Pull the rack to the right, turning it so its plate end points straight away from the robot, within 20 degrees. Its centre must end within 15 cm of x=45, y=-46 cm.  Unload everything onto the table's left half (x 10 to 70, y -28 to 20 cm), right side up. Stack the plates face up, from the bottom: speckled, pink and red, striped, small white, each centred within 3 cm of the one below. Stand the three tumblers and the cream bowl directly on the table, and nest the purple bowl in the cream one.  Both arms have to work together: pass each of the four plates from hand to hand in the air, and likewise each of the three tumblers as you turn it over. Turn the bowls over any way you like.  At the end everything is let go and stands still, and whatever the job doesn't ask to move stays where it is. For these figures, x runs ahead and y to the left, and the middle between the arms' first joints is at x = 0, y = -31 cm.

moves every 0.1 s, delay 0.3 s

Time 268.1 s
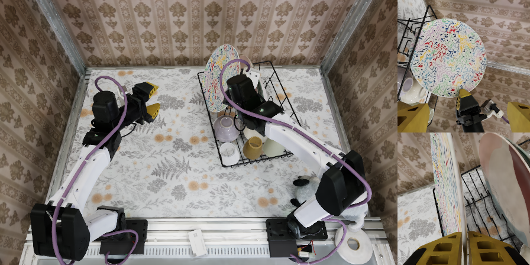C560 R530684398492553584594533488003 L466674383565520574501403526063

R428433490497488565498
R429427491498489565498
R436423494500492561497
R444424496500496558497
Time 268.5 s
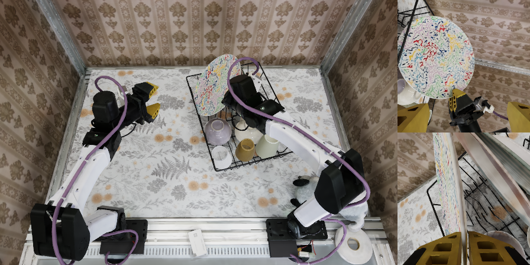C560 R527689396483561578583551478004 L466674383565520574501403526063

R448424496501496554496
R450424495503495550495
R452424495505494548494
R453424494506493546494
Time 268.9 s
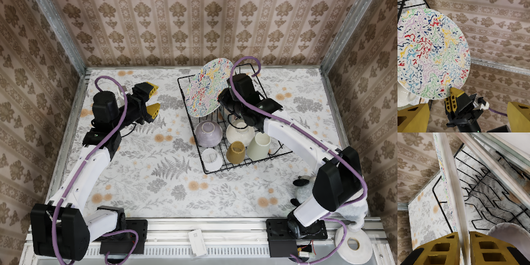C560 R521690395471563572570565471006 L466674383565520574501403526063

R453424494506493546494
R453424494506493545494
R454425494506493544494
R456426495507493542493
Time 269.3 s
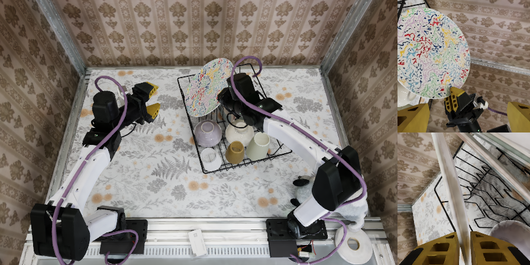C560 R520690396470563572567567469007 L466674383565520574501403526063

R459429496508493539492
R464432498509494536491
R468435499510495533491
R476453501509496523493
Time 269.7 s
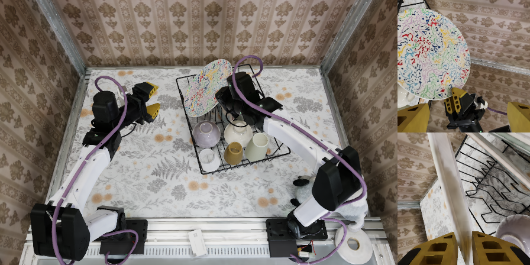C560 R517689395465562570562571467010 L466674383565520574501403526063

R503502512504502500500
R513543520496507488500 L500508500497500501500
R514546521497507486500 L500514502494500501500
R514544517497507485498 L500512502495500501500
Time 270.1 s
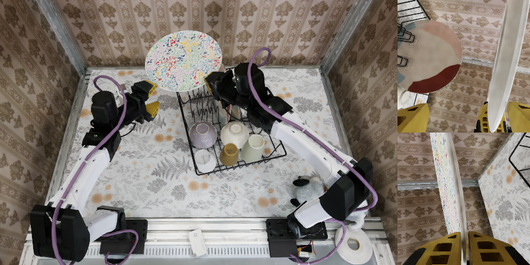C560 R504660389436534569528594480004 L466671383564517575501402521063

R513539512497506486498 L500508502497500501500
R511526507499505488498 L500503501
R510513503501504491498
R508506501501503493498
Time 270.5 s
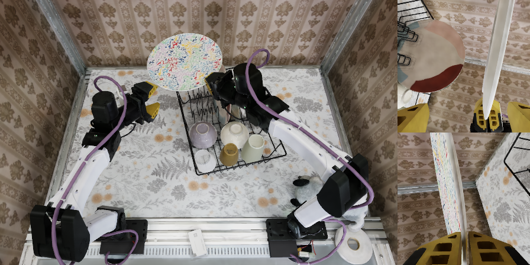C560 R504667393438537569529593477004 L466673383564520574501403525063

R506504500500501495498 L500498501
R503504498
R501501498
L500498500
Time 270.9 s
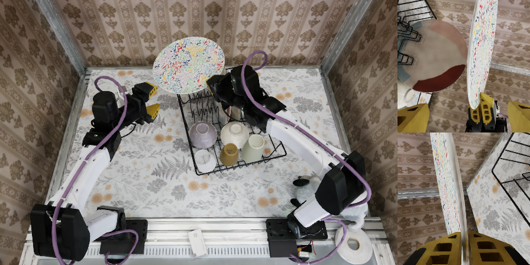C560 R506671394443540572535591477004 L466674383564521574502403526063

R500497499 L500498500
R499496499 L500498500
R499496500 L500498500
R499496500 L501497500
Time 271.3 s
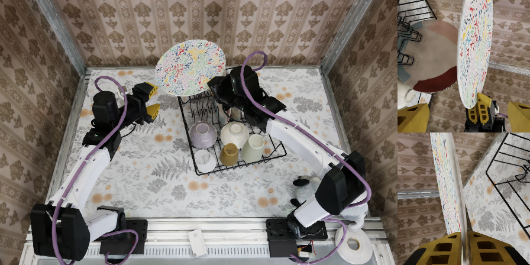C560 R507672394444543571538589476004 L466674383564521574502403526063

R500496500 L500498500
R499496500 L500498500
R499496500 L500498501
R499496499 L500498500
R499496499 L500498500
R499496499 L504498509505499498500
R499496500 L508497518510498497500
R499496500 L514507526509497497500
R500496500 L520515529506498496500
R500496500 L522514527502499497500
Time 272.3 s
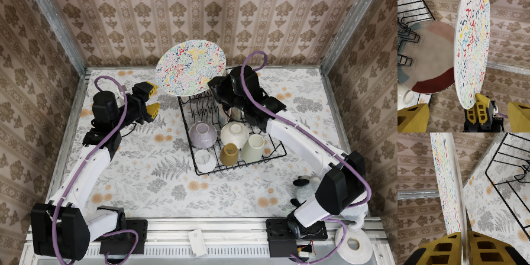C560 R507673394445543571538589475004 L466674384564519574502403523063

R500496500 L520510524501499497500
R499496500 L515501516
R500496500 L511492512502499497500
R500496500 L506484508503499497460
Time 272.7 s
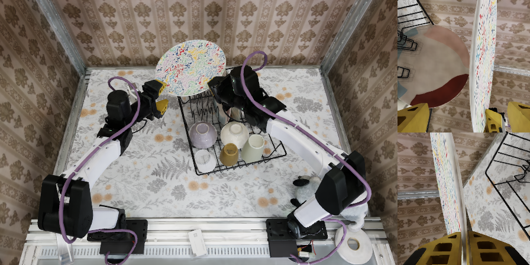C560 R507673394445543571538589475004 L472682392564517575501402521063

R500496500 L504483507503499497460
R499496500 L503486505502500497460
R499495500 L502493504500500498475
R499494501 L502495503499500498486
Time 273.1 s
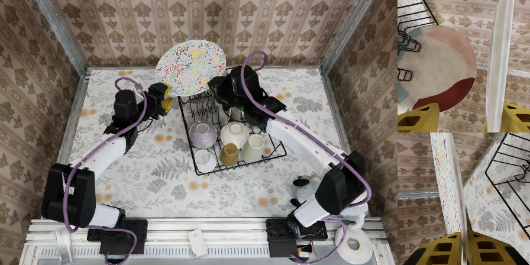C560 R507673394445543571538589475004 L475684395564517575501402521035

R498493501502501503498 L502500502
R498493501501501503498 L502501502
R498494501 L502501501
R498494500501500502538 L501501500
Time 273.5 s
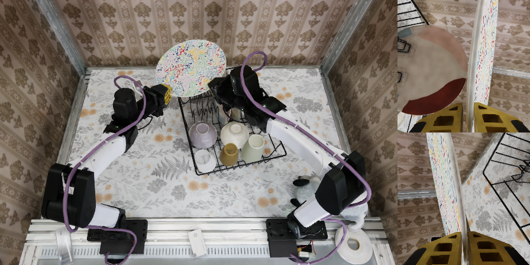C560 R507673394445544571539589475003 L475681396564514576498402520004

R498495500501500502538 L501502500
R503498496500500500525 L500502499
R507505490498500497500 L498499499500500501497
R516502482500501495500 L485504498499499502497
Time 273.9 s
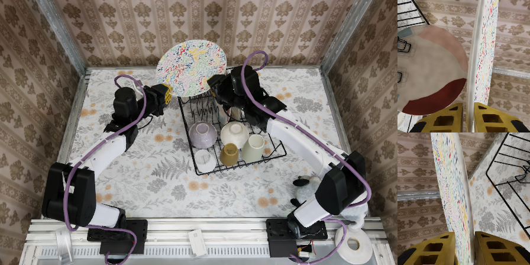C560 R507672394445543571537589475015 L475681396564514575498402520003

R524500475501501492500 L471509497497497503497
R529508474506502484487 L448518496495493506497
R529520479510503476487 L428524495494489508496
R525553486509504464492 L422518489497488507497
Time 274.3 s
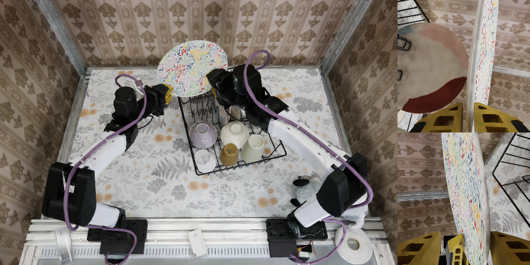C560 R508668393444539573534591477041 L475681396565515574498402521003

R519584493505505454500 L428501484503491506497
R518595496504506449500 L434491483509492506497
R521590494506505447500 L437490484512493507497
R525579492507505448500 L449502488513491509497
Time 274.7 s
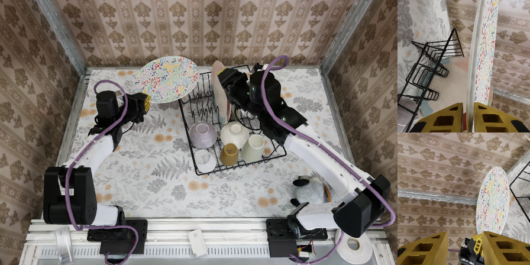C560 R515656386447525581539592496028 L451696396550534580502407538003

R526573491508505448500 L461513493513490511497
R526572490508505447500 L480524498514492511497
R526574489507505446500 L489530505515492511497
R525576489504504446500 L493533507514494508497
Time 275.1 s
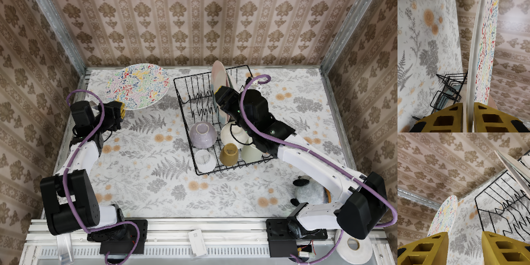C560 R518671385461530587568573505027 L428704392534538586503408540003

R525575489503504447500 L495529507513496506497
R523573495498504452500 L495514507514498504497
R520574501494504456500 L495502509515500503497
R516571506490504463500 L496488509516500502497
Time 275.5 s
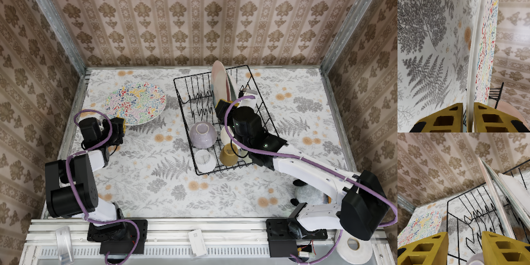C560 R521681382474527593589544512027 L425726389526546585506411546003

R515571507486504468500 L497481508514500502497
R515565502486503473500 L499477506513501501497
R515556499487503477500 L499477505512501501497
R515550497488503479500 L499478505512501501497
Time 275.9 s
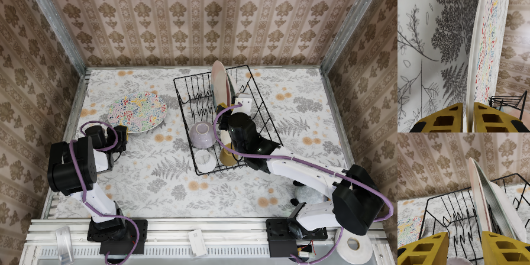C560 R522685384481525595596525512027 L425737388524548584507412548003

R515549496488503480500 L500478504512501500497
R515549496488503480500 L500478504511501500497
R515550496488503480500 L500479504511501500497
R514547495488502482500 L500479504510501500497
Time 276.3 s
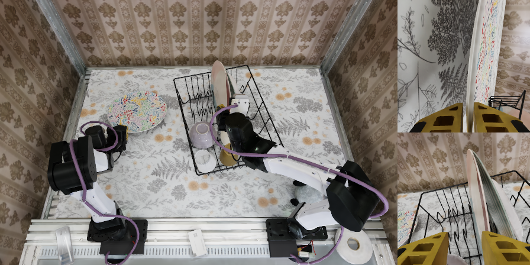C560 R522689385483528595597519512027 L425737389524547585508412546003

R513540494489502485500 L500479505510501500497
R512532492490501488500 L500481505509500500497
R509525493492500491500 L500484505507500500497
R506518494494500494500 L499487504505500500497
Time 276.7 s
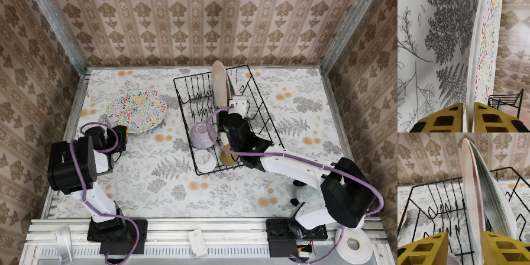C560 R523693386487531594599513510027 L425736388524545586508411544003

R504512496496500496500 L500491503503500500497
R502506498497500498500 L499494502
R500503499 L499495502
L499497501
